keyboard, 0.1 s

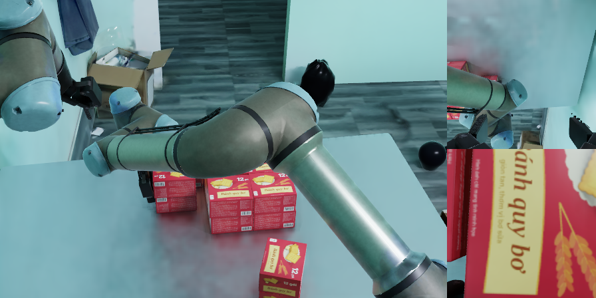R -197 1105 1195, 13 99 2, 11 0 -99, 61. L -285 615 869, -2 89 45, -100 0 -5, 87. Camera 1137, 0 62 78, 100 0 0

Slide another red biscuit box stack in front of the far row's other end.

R> d5 w2
